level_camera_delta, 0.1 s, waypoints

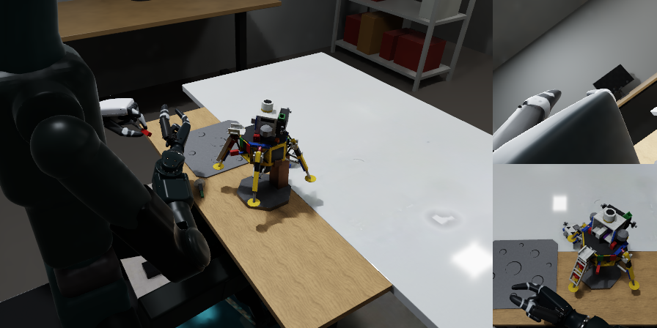R -212 530 1002, -23 -54 81, 62 56 55, 34, tips -29 54 215, -22 103 208, -28 67 143, -46 80 131, -69 90 130. L -290 588 975, 82 44 -36, 57 -68 45, 11, tips 9 78 217, 3 111 213, 16 74 153, 34 84 140, 58 94 142. Camera 747, 0 58 81, 100 1 0

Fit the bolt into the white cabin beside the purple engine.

R502511484500501500508i500499500m500500500 L496503498499501501489t500499500i500501500
